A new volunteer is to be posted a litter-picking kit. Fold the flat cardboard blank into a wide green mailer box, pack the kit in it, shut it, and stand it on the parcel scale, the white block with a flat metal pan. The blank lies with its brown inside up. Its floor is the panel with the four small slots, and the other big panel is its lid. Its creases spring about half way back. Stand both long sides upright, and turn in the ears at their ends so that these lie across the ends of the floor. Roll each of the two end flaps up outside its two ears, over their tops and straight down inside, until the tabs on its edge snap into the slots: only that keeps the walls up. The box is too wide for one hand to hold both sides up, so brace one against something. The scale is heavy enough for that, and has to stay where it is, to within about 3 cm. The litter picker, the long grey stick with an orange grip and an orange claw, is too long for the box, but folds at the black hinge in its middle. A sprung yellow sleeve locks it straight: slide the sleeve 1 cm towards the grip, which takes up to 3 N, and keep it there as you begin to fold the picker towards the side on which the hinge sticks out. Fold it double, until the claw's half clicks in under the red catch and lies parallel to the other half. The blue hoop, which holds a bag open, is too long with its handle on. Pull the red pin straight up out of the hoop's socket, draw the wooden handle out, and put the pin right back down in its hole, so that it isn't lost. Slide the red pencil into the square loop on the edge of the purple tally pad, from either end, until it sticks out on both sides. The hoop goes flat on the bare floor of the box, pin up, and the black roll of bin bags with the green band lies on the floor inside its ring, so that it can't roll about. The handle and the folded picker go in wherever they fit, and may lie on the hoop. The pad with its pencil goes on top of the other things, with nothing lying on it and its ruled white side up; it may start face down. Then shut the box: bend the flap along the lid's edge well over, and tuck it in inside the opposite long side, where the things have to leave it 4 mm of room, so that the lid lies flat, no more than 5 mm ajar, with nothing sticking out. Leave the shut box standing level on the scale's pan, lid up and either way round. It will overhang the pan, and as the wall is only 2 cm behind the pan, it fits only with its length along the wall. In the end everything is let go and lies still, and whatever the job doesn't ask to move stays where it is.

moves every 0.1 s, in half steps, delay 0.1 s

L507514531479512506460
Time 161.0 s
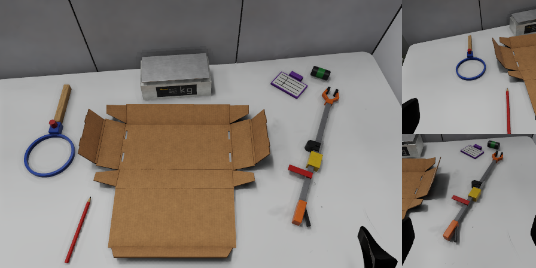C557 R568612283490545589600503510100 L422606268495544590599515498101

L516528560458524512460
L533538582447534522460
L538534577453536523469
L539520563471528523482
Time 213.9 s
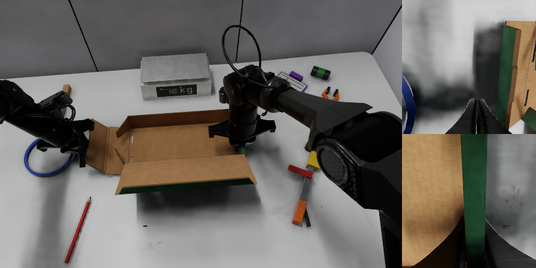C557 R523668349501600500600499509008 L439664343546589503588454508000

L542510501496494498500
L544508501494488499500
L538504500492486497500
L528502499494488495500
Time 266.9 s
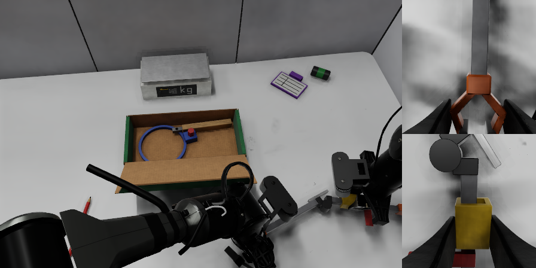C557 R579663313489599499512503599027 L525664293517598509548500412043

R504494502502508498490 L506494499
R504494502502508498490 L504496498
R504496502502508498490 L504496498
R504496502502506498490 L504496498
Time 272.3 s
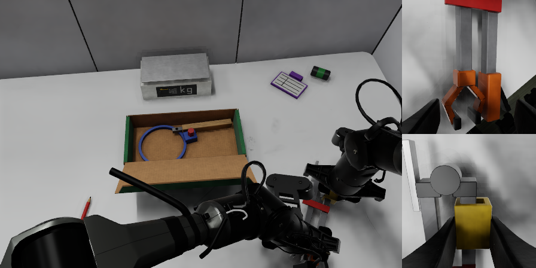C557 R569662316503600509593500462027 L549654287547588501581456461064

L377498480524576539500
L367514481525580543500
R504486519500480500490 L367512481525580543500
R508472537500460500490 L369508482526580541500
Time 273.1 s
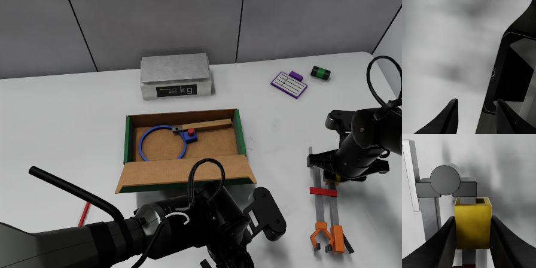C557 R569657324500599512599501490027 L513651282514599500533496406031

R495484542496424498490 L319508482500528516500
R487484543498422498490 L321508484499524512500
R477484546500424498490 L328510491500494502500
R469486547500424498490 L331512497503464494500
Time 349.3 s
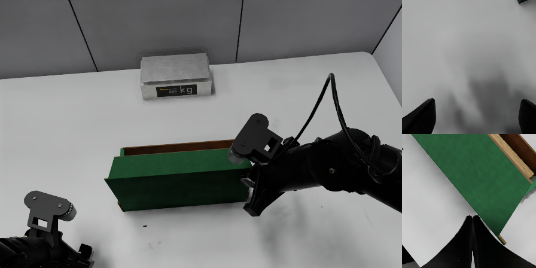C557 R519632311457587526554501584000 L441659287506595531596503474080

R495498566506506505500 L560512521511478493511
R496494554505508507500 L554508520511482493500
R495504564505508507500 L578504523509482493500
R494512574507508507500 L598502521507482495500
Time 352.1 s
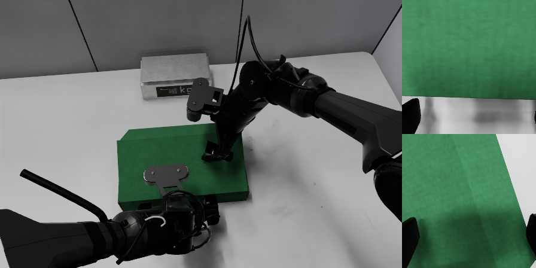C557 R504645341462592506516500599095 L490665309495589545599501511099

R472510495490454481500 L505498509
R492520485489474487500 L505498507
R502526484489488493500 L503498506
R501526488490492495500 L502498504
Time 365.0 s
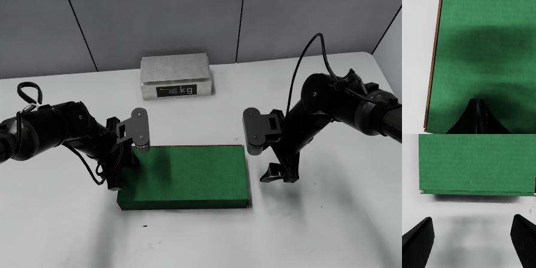C557 R531646326467594497493501600066 L466655330533593517513514402000

L501520494
L501520494
R510510503525504497500 L467500488502492504500
R519522506549506491500 L433480485506484505500
R521534508563508491500 L408486474515466508500
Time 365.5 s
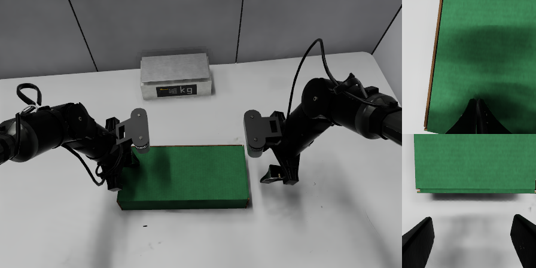C557 R531647326467594499495499600066 L465655330533593518513515402000

R517536514568506489500 L398494473523450509500
R496554516547502493500 L443528486523462507500
R476570513527500497500 L489550505518480500500
R477550510512498499500 L510530515514494498500
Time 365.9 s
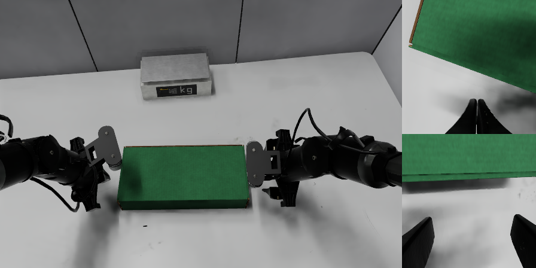C557 R534656326473592530499469595066 L450659323521593529533521408000

R485528504 L515510514508498497500
R484506502 L523490511506500497500
R478500500 L531484509506500497500
R472498499 L537482510504500496500
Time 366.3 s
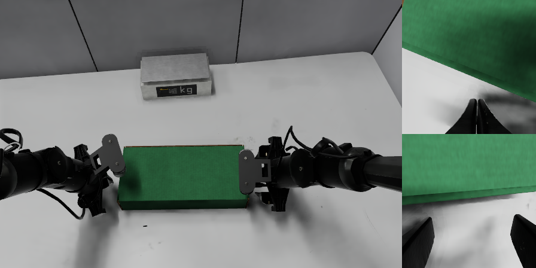C557 R531663327473590534500465594066 L450665324520592533535525410000

R470496503 L537480510
R461490506 L543478513506500499500
R457488505 L549476513506500497500
R455486505 L551474516506500497500
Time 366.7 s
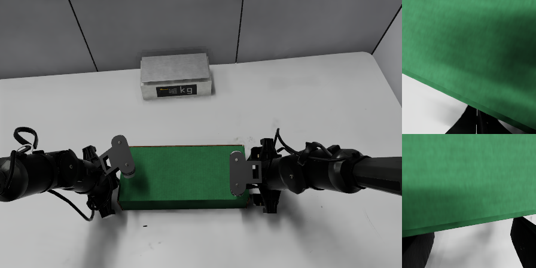C557 R527663326474591533500465594066 L454665323520593532535524410000

R447484504 L561474515507502495500
R449484504506496505500 L561474513507502495500
R449484504507494507500 L559474511507504493500
R449482504507492509500 L559474511509504493500
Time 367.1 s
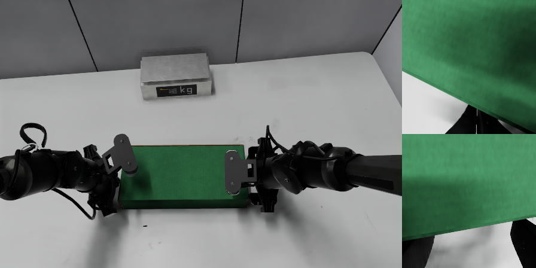C557 R527663326478592532500467595066 L454665324517593532536525410000

R449482504509492509500 L559474511509506491500
R449482504509492509500 L559474511509506491500
R449482504509492511500 L561474511509506491500
R449482504509492511500 L559474511509506491500
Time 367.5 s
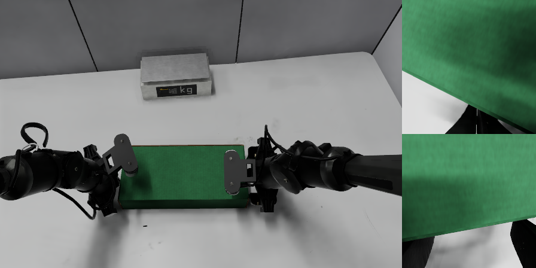C557 R527663326479593532500468595066 L454665324516593532536525410000

R451482505509490511500 L559474511509506491500
R448456512509492511500 L560448521509506491500
R447430522509492511500 L559422529509506491500
R446410534511490511500 L557404547509504491500
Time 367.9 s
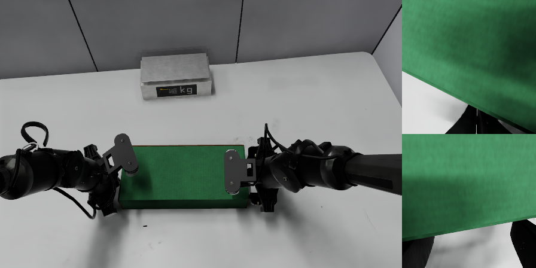C557 R527663326479593531500469595066 L454665324516593532536524410000

R442392550517488512500 L555390562513504489500
R435388577523486515500 L551390584517502490500
R429392595525484515500 L550394598521498488500
R428398603525480515500 L549400606521498488500
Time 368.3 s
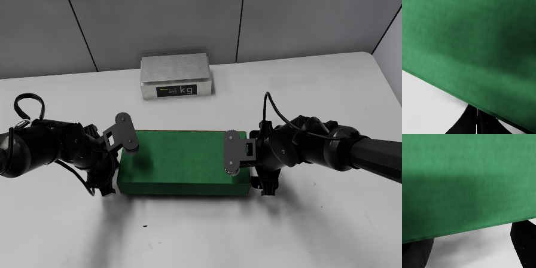C557 R528656331482595527502473596066 L454658329515595529534522409000

R427410601523480515500 L553410602517498488500
R425416596521480512500 L556414599515498488500
R425418592519482512500 L558412597515500488500
R424418588517482510500 L562412595516500486500
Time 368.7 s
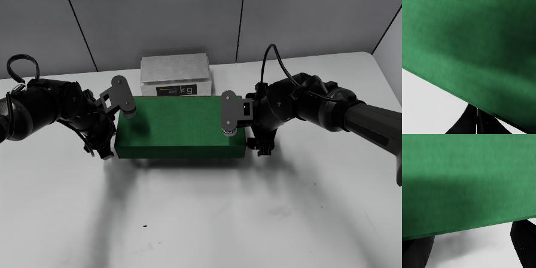C557 R526646350479592532500467594066 L452649348513593534537527411000

R422418584515482512500 L564414594516500486500
R421426580515480512500 L567424590518502486500
R419436576515480512500 L569436586519502488500
R418450571517482512500 L571448584519504488500
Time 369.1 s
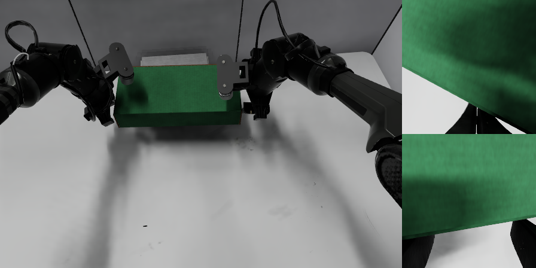C557 R524640367479591536498463593066 L450643364512592537540530413000

R416460569517484512500 L573454583521506488500
R414466567519486512500 L575456583522506486500
R412468567519486512500 L577454583524506487500
R410466567519486512500 L582452581523508488500
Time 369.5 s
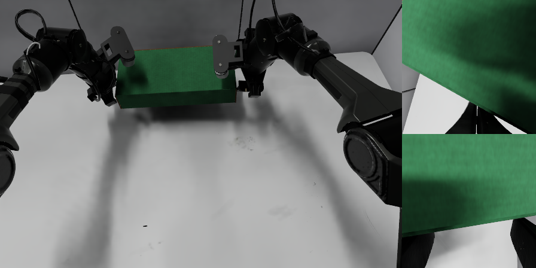C557 R522640382478589540496458591066 L448645379510590542542535416000

R410464567519484512500 L586450580523510488500
R411466557519484512500 L590454556519510488500
R410470546517484510500 L593462530515512488500
R413480521513486511500 L594474506509512487500
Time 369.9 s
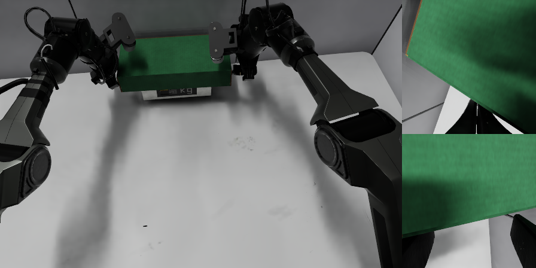C557 R520642397477586545494452588066 L446646393509586550543542420000

R418486495509490513500 L595488494507512487500
R419488487508490515500 L596484490507512487500
R419496487508492515500 L596478490507512487500
R419490485508492515500 L596472490507512487500
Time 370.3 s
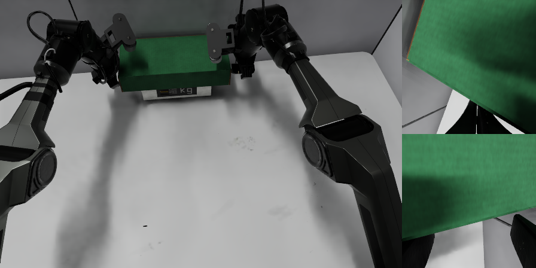C557 R519644400478586546492451587066 L446648395509586551543543421000

R419488485506492515500 L596472488506514487500
R419486483506492515500 L596472488505514489500
R419486483504492515500 L596472488505514489500
R419486483504492515500 L596470488506512487500
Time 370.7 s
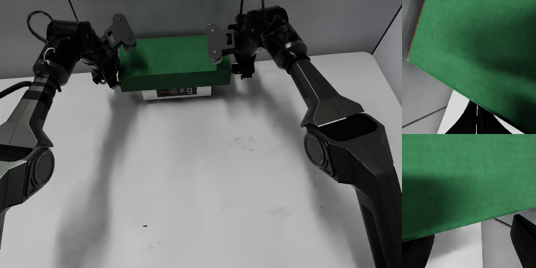C557 R519645401477585547491450586066 L446648395509585551543543421000

R419486483504492515500 L596470488506514487500
R419486483504492515500 L596472488505514489500
R419486483504492515500 L596472488505512489500
R433488485504492515500 L582472487506512487500
R445490486504492515500 L570472488506512487500
R457492487504492515500 L558474486505514489500
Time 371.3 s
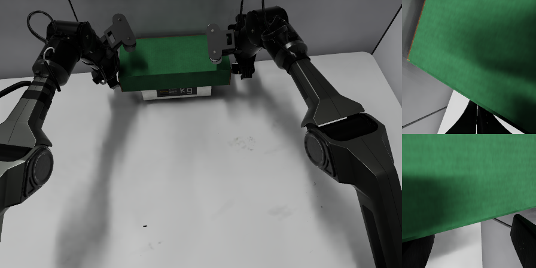C557 R519645401477585547491450586066 L446648395509585552543543421000

R469492487502492514500 L544474485503512490500
R481492488503494510500 L532474483503512490500
R493494489501494508500 L520474486503510492500
R503496490499496506500 L509470489503508492500
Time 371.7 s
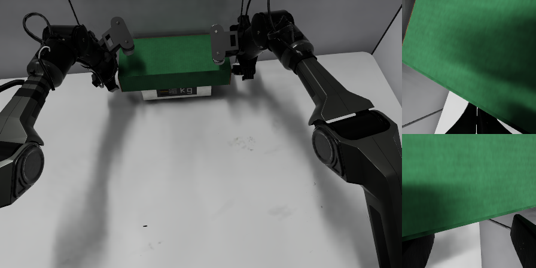C557 R520645401472583549493448585066 L446649393513585551542542419000

R513498491 L497464494505504494500
R542488499 L468454496507502495500
R566470507506496501500 L442444498508502497500
R586458507508498499500 L428434496510502497500
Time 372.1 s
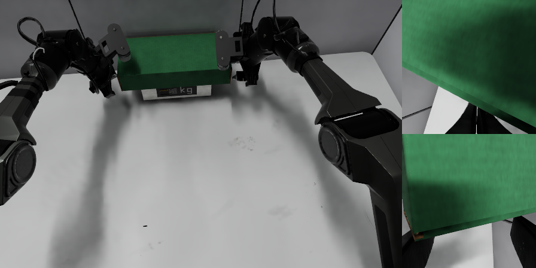C557 R523648398469584545492451587066 L444652390516587548540538417000

R588456504508498499500 L420430493512500497500
R583456477506498499500 L429428468512500497500
R577456454506498499500 L437426447512500497500
R572452431506498499500 L450424424512502497500
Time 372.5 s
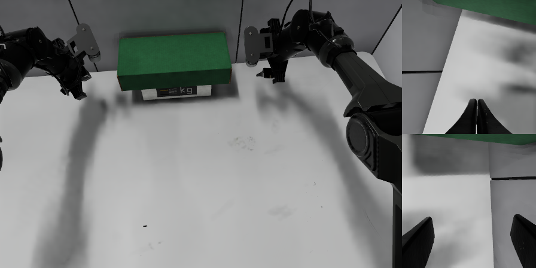C557 R538645396470584545493451587066 L429649385516587547541538417000

R569450419508496499500 L457422415512502497500
R568450413508496499500 L458422409512502497500
R568450411508498499500 L456424407512500499500
R545460443506498499500 L474436443512500499500
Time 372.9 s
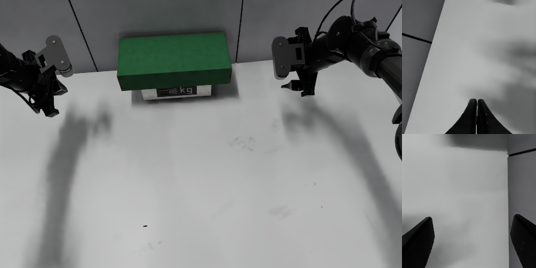C557 R550640382469584545492451587066 L420643369517586548540538417000

R521470474506498499500 L490446479510500499500
R502480496506498501500 L502456502510500497500
R498484500 L510460505510500497500
R500484500 L510460505510500499500
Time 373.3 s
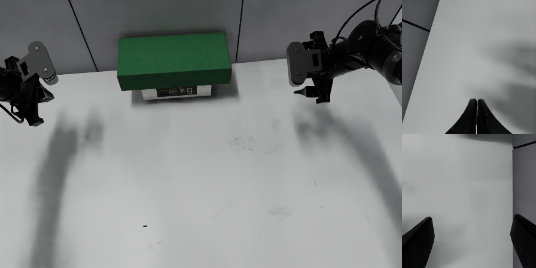C557 R554637377469584545492450586066 L417641363517586548541539417000

R502484500 L508460505510500499500
R502486500 L507466507508500499500
R500492500 L508478505
R500496500 L506488505
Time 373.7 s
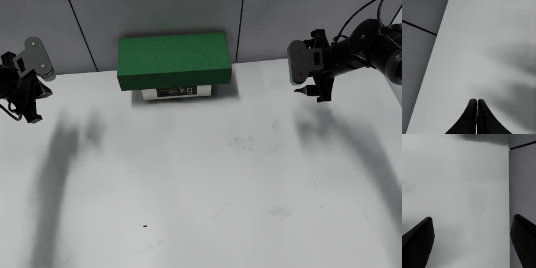C557 R554635377469583547492449585066 L417637364517584551541541419000

L504492502
L502496502
hold
hold
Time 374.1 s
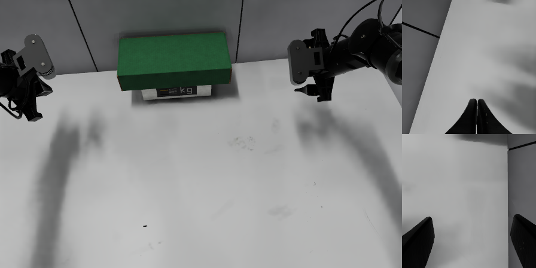C557 R554635377468582547491448585066 L418636364517584552541542419000

hold
hold
hold
hold
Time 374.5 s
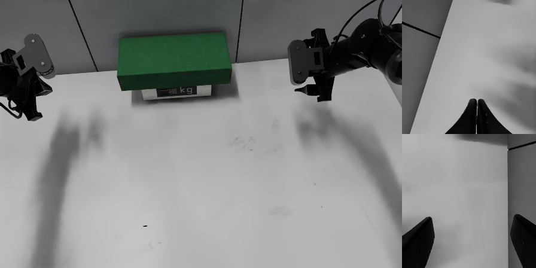C557 R554635377468582547491448585066 L418636364517583552541542419000

hold
hold
hold
hold
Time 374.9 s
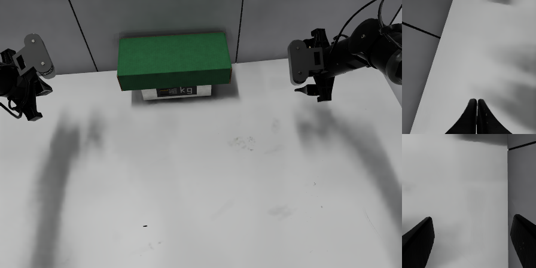C557 R554635377468582547491448585066 L418636364517583552541542419000

hold
hold
hold
hold
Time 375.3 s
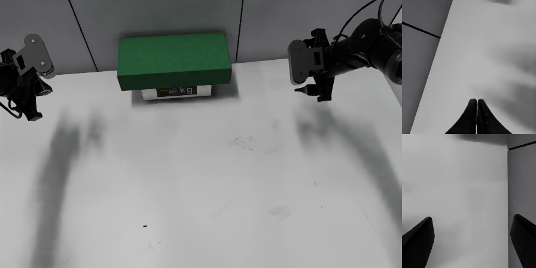C557 R554635377468582547491448585066 L418636364517583552541542419000

done
